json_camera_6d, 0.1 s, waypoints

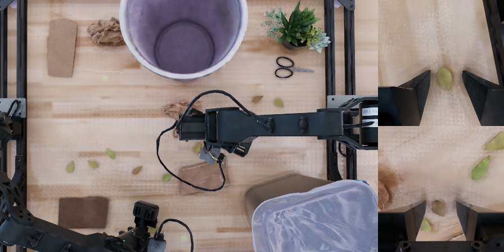R 69 26 844, -7 14 99, 91 41 0, 44. L -102 290 838, 32 8 94, -19 98 -2, 44. Camera 856, 1 -2 -100
{"right": {"position": [0.069, 0.026, 0.844], "rotation": [0.406, -0.900, 0.158, 0.912, 0.411, 0.000], "gripper": 0.044}, "left": {"position": [-0.102, 0.290, 0.838], "rotation": [0.926, 0.175, -0.334, -0.193, 0.981, -0.020], "gripper": 0.044}}

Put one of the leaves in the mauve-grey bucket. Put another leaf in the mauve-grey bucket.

{"right": {"position": [0.069, 0.027, 0.846], "rotation": [0.409, -0.899, 0.156, 0.910, 0.414, -0.001], "gripper": 0.000}, "left": {"position": [-0.103, 0.290, 0.840], "rotation": [0.929, 0.174, -0.327, -0.191, 0.981, -0.019], "gripper": 0.000}}
